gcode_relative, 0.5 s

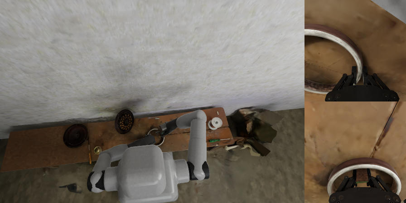R 293 -116 17, -3 9 -100, -94 -35 -1, 17. L 238 -2 21, 10 6 -99, -49 87 0, 12. Camera 43 -36 1393, 39 -3 -92, -10 -100 -1

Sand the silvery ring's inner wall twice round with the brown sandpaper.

T1 G91 G1 X-0.4 Y-0.9 Z-0.2 A-0.1 B0.1 C0.0 S0.0
T2 G91 G1 X-1.4 Y-0.7 Z0.0 A0.0 B0.2 C1.7 S0.0
